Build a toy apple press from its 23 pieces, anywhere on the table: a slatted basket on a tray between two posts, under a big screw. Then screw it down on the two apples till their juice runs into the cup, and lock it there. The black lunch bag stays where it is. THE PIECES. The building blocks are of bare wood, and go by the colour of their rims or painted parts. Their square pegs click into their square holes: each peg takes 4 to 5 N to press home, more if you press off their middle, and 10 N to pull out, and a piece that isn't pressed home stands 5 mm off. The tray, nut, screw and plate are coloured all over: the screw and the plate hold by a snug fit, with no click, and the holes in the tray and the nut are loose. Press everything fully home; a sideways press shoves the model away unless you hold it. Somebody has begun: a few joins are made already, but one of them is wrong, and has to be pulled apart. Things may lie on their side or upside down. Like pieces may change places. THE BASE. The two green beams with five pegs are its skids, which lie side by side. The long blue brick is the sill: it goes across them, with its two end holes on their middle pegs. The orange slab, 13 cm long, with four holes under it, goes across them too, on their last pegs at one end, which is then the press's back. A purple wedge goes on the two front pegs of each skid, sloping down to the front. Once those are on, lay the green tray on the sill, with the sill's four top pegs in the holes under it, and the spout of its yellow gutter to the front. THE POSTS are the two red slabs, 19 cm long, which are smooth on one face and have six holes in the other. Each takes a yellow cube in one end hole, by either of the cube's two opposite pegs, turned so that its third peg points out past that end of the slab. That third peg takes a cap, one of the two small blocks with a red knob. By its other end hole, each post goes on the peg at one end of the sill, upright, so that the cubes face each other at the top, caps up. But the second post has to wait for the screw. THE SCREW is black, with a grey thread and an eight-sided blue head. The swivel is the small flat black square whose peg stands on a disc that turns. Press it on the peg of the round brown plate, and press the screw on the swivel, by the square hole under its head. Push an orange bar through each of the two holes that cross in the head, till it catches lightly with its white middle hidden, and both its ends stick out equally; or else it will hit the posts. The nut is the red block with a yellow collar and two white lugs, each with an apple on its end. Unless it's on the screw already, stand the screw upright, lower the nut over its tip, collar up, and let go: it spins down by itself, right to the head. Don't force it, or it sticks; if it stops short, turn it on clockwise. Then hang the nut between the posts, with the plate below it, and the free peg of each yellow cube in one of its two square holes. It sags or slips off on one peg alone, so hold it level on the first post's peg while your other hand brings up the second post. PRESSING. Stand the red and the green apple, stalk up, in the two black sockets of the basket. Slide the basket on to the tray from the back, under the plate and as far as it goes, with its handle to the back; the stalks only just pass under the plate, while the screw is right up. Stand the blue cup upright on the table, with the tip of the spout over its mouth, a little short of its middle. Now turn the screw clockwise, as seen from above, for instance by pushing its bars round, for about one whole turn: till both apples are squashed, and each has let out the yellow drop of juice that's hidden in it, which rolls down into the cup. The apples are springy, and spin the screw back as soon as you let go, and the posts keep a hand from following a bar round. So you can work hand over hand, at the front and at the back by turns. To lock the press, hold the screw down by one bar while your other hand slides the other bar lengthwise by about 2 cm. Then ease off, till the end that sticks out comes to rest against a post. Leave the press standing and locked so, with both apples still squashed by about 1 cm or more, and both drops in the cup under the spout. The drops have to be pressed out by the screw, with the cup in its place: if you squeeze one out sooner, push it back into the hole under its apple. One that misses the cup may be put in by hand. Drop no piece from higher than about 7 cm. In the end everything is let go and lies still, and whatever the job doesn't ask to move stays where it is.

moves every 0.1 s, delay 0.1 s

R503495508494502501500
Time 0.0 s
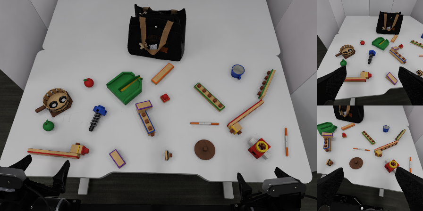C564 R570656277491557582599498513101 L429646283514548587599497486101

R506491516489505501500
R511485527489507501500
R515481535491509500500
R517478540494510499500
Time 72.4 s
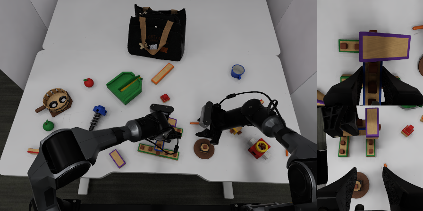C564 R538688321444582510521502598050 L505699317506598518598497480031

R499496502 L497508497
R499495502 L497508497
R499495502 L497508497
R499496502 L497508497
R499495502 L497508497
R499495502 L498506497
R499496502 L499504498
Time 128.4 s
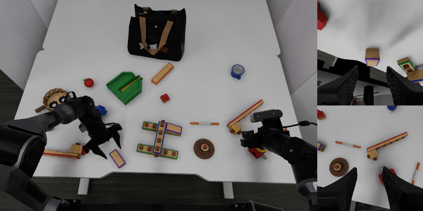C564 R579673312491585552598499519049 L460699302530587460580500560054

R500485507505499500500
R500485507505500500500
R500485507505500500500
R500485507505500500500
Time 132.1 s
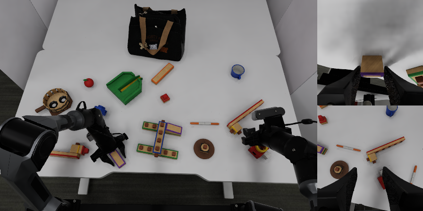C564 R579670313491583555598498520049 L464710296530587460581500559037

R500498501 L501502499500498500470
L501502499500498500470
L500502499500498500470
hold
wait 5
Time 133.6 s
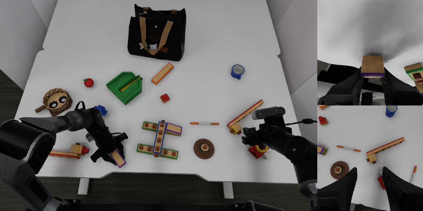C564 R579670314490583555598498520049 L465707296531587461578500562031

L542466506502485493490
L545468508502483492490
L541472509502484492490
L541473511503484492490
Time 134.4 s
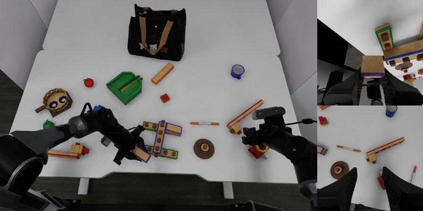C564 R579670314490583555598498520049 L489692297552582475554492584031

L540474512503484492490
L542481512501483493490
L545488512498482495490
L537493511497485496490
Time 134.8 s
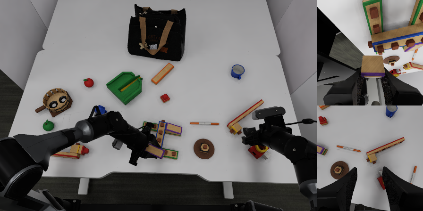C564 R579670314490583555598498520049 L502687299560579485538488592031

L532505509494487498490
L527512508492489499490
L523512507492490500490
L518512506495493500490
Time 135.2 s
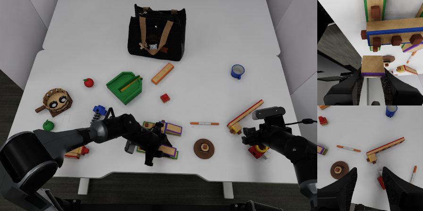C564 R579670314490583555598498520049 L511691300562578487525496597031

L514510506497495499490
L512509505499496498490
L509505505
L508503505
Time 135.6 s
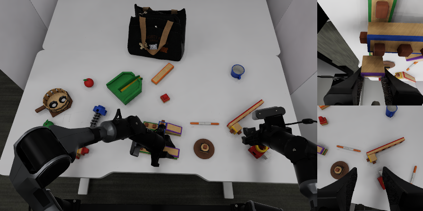C564 R579670314490583555598498520049 L515696300561578487519502598031

L505503503
L504504503
L504505502
L503506501
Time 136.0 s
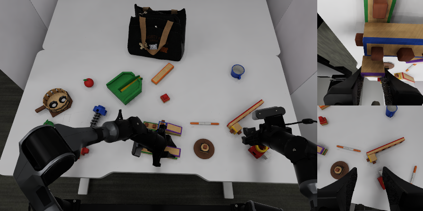C564 R579670314490583555598498520049 L516698301562577488518501598031

L502505501
L502502500
hold
hold
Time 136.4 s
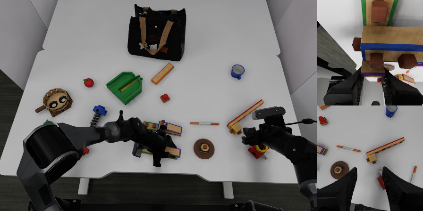C564 R579670314490583555598498520049 L516700301563577488518500598031

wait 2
L498500501
L496501503501501498490
L495501503
L496501503
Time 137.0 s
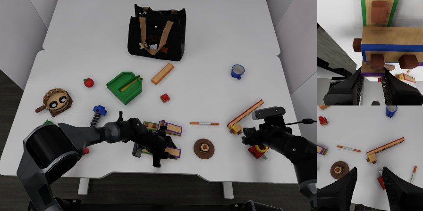C564 R579670314490583555598498520049 L516701301563577488519499598031

L497501502
hold
hold
hold
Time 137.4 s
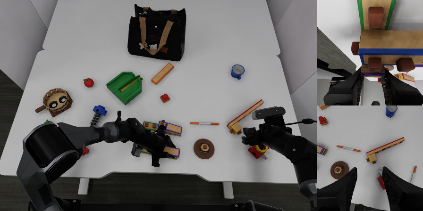C564 R579670314490583555598498520049 L515701302564576489519498598031

hold
hold
hold
hold
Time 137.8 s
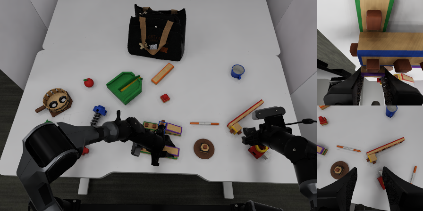C564 R579670314490583555598498520049 L515701302564576489519498598031

hold
hold
hold
hold
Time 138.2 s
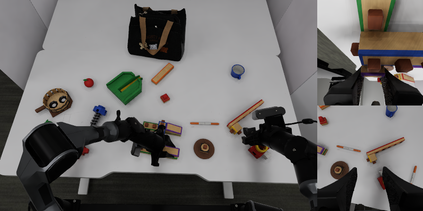C564 R579670314490583555598498520049 L515701302564576488519499598031

L492501502500501504490
L486501503501501507490
L483501504501502509490
L484498506502502508490
L486498508503501507490
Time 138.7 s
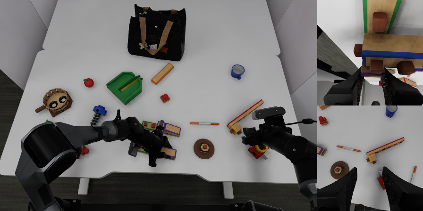C564 R579670314490583555598498520049 L512702301559579486521501598031

L488498508503500506490
L492497508503500504490
L495498508503500502490
L497500507
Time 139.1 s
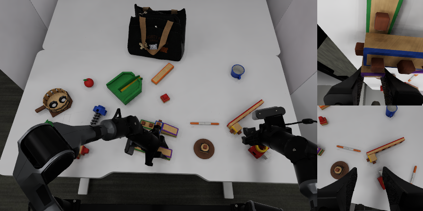C564 R579670314490583555598498520049 L508702302553583486523502597031

L498501507
L498502506
L498503506
L498504506
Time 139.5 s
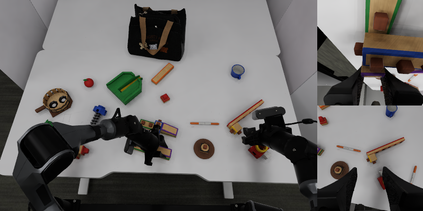C564 R579670314490583555598498520049 L507702302553583486523502597031

L498504505
L499504505
L498504505
L498504505
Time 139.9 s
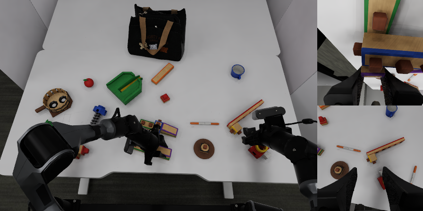C564 R579670314490583555598498520049 L507702302554583486523501597031

L498504505
L498504505
L498504505
L498504504
L499503503
L502510500500499503490
L506517497500500504490
L501522497500500506490
L496527495500502507490
L489532492499502509490
L484537489498503510490
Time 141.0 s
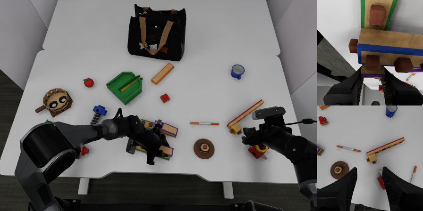C564 R579670314490583555598498520049 L509703303554583488521501598031

L484536490498503510490
L486532491499503509490
L487531492499503509490
L487531492499503509490
L492522495499502506490
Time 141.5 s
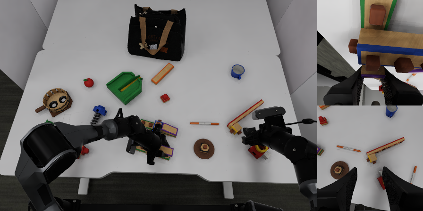C564 R579670314490583555598498520049 L509703303554583488522500598031

L498513498500501503490
L503505500501501501490
L507500501500500499490
L506501501
L505503500
L504503500
L503503499
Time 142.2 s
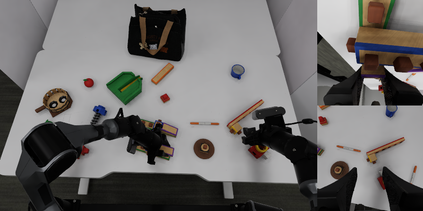C564 R579670314490583555598498520049 L510703303554583488521500598031

L503503499
L503503499
L503503499
L503503499
L497514495501502505490
L490525491503503509490
L491523492501502510490
L492521492498502510490
L486529490495503511490
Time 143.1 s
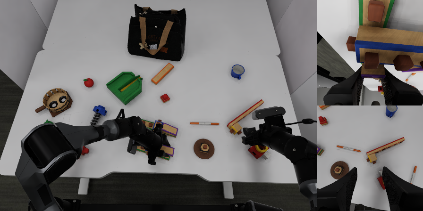C564 R579670314490583555598498520049 L510703303552584489521499598031

L481536488493505511490
L482535489493505508490
L483533490494504505490
L484531491497504503490
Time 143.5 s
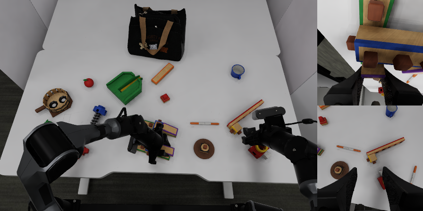C564 R579670314490583555598498520049 L510703304551585487521502598031

L484531492500503502490
L483531491501501504490
L483532491503501506490
L480536489503501510490
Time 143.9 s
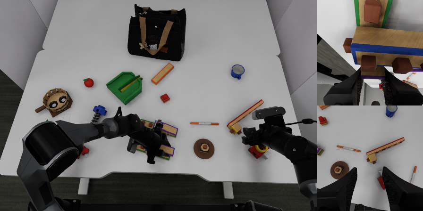C564 R579670314490583555598498520049 L510703304557581486523500597031

L478539486503502514490
L478538485501503516490
L479536485499504516490
L479536487496504514490
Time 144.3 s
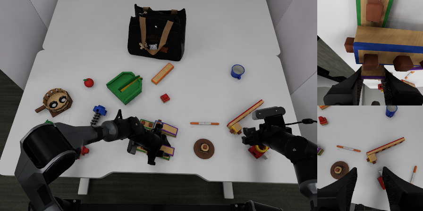C564 R579670314490583555598498520049 L510703304555583491521497598031

L479537488495504511490
L479537488495504510490
L479536487495505510490
L485528490496504507490
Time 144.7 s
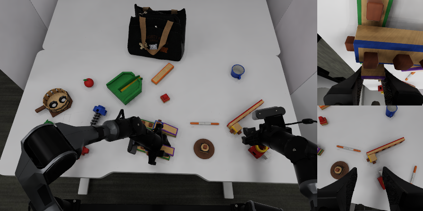C564 R579670314490583555598498520049 L510703304554584490521498598031

L491520493497503505490
L499507497499502501490
L507496500500501498490
L504501498
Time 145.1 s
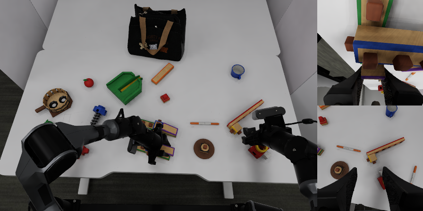C564 R579670314490583555598498520049 L510703304554583489521499598031

L502503498
L502503499
L502504499
L502504499
L502504499
L502504499
L501503499
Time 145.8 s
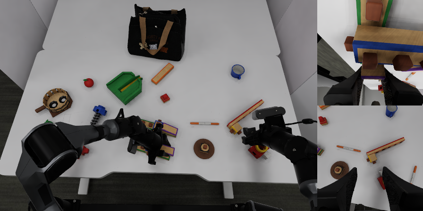C564 R579670314490583555598498520049 L510703304554583489521499598031

L494515493500502507490
L486528488500503513490
L486527487500503512490
L487525489498503511490
L488524490496503510490
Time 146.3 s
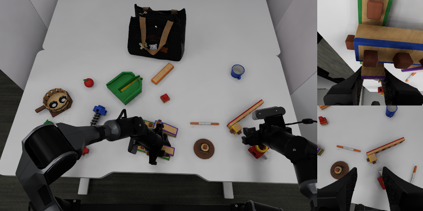C564 R579670314490583555598498520049 L510703304551585490521499598031

L483532488493504512490
L475541484490505513490
L476540485491505510490
L479535488493505506490
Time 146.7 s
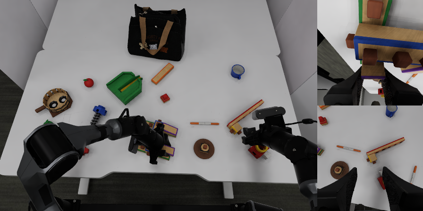C564 R579670314490583555598498520049 L510703304549586488521501598031

L479535488496504505490
L479535488498504504490
L479536487500503505490
L479535487502503507490
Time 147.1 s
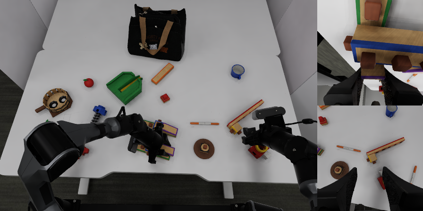C564 R579670314490583555598498520049 L510703304554583486522502597031

L479535487503502510490
L479535485502502512490
L479534484500503515490
L479534483498504516490
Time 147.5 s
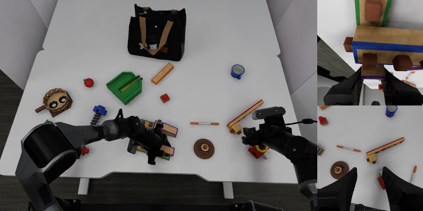C564 R579670314490583555598498520049 L510703304555583490522497598031

L479534485496504514490
L478535487494504511490
L478535487494504510490
L479535485494505509490
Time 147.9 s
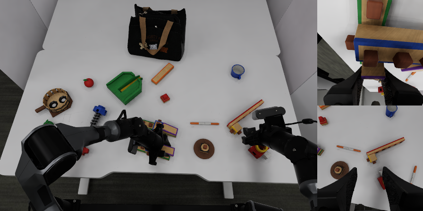C564 R579670314490583555598498520049 L510703304552585491521498598031

L483530487495504508490
L486525489496504507490
L497509495498502502490
L507493501499500497490
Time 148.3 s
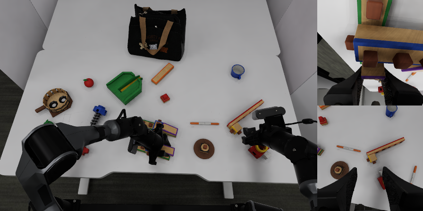C564 R579670314490583555598498520049 L510703304552585490521499598031

L505499499
L502502498
L502502499
L502502499
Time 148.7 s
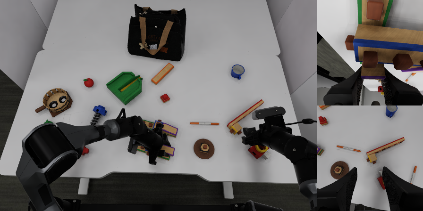C564 R579670314490583555598498520049 L510703304553584489521500598031

L502502499
L502502499
L502502499
L502502499
R495503499501496495500 L501495499
R490505497503492491500 L501488499
R485509496506488487500 L500489499500503502490
R483512495508486486500 L500488498502505503490
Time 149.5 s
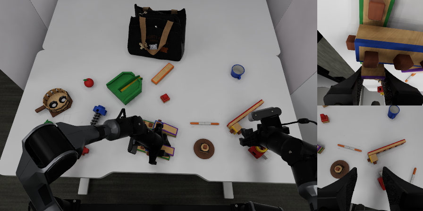C564 R576670313491582556597493525049 L510703304552585489520501598031

R481513496510484486500 L500489497503506503490
R480512496511483487500 L501489496503506503490
R478512496512482488505 L501490496502506503490
R477512496513481490505 L501490495502507503490
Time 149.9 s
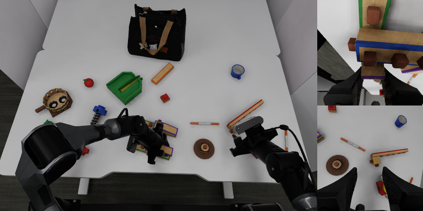C564 R570675311493578562588476541050 L509703304547587489523500597031

R474512496513480492500 L501490494502507503490
R472512495512479494500 L501491494503507503490
R470514494511478496500 L502491495502506502490
R469516493510478497500 L502491496501504500490
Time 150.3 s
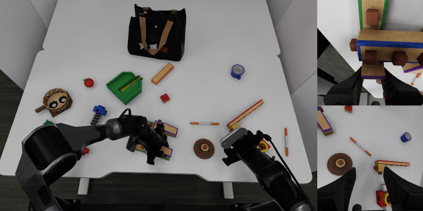C564 R562679310486571569575462555054 L508702303543589488528499596031

R465518491506477500506 L502491497501503500490
R460521490502476503506 L503491497501503499490
R460520490497478505500 L503491497
R471515491496484505500 L503491497
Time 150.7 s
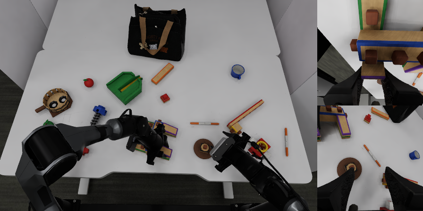C564 R552684308470567568560457568059 L508702303542590488529499596031

R471515489492484507500 L503491497
R471518486488484509500 L503491497
R469517485485484510500 L503492498
R475512488488487508500 L503492498
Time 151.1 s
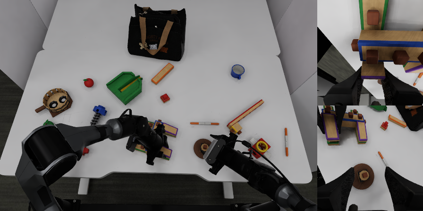C564 R543689306455569556550468580059 L508702302542590487530500595031

R478509490489489508500 L503492498
R481509491489489507500 L503492499
R482509491489490506500 L503492498
R486507492491492505500 L503492498
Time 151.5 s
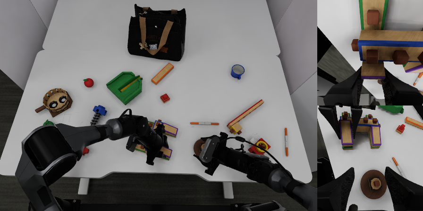C564 R537693304444571542542481589059 L508702302542590487530500595031

R489506492492493504500 L503492499
R490505493492494504500 L503492498
R489506493492493504500 L503492498
R489506492491493504500 L503492498
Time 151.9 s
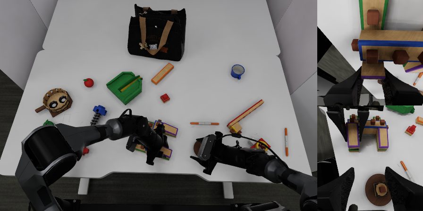C564 R534694303438572533537490592059 L508702302542590487530500595031

R489506492491493504500 L503492498
R491504493493494503500 L503493498
R494503493495496503500 L503494499
R497502494497498502500 L502496500
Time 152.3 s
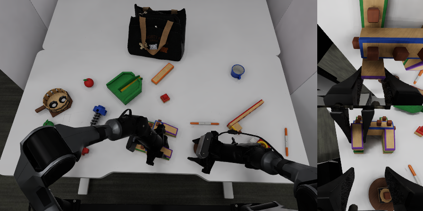C564 R531695302435572524532497595059 L508701302542590487531499595031

R497502494498498501500 L502497501
R498502495498498501500 L502497501
R498502495498498501500 L502497501
R498502495498498501500 L502497501
R497502494498498501500 L502497501
R497502494498498501500 L502497501
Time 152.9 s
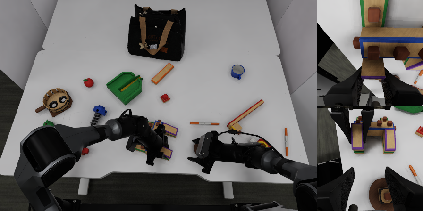C564 R531695302434571524532498595059 L508701302542590487531499595031

R498502495 L502497501
R498502495 L501498500
R498502496
R498502496
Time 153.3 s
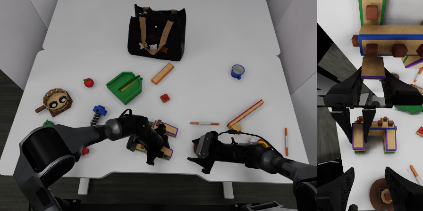C564 R531696302434571523531498595059 L508700302543589487531499595031

R498502496
R498501496
R498501496
R498501496
R498501496
R498501496
R498501496
R499501497
R499501497
R499501497
R499501497
R499501497
R499501497
R499501497 L498502499497500495490
R499501497 L497504498494500490490
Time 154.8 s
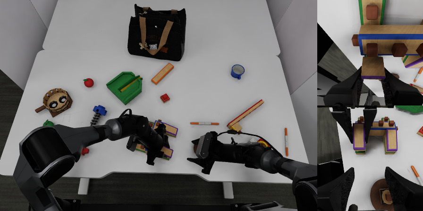C564 R531696302433571523531499595059 L509700302543589487532498595031

R499501498 L495506497492499487490
R500501498 L495508499494498490490
R500501498 L496510500496498495490
L497510499497498499490
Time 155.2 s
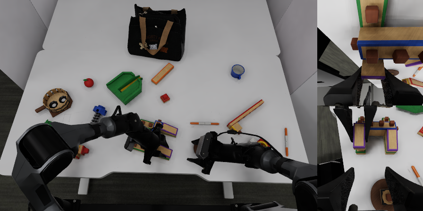C564 R530696302433571522531499595059 L508700302554583483533499595031

L496509499497498501490
L496509499497498501490
L496508499497497501490
L496508499497497501490
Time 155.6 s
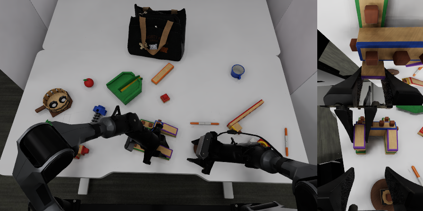C564 R530696302433571522531499595059 L508701302554582482533499594031

L496508499497497501490
L496508499497498501490
L496508499497498502490
L496508500498498502490
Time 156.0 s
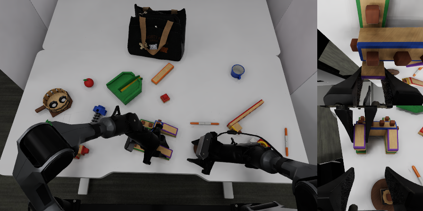C564 R531696301433571522531499595059 L508701302555582482532499595031

L496508499498498501490
L496508499498498501490
L496508499498498502490
L496507500497497502490
L496507500497497501490
L496507500498498501490
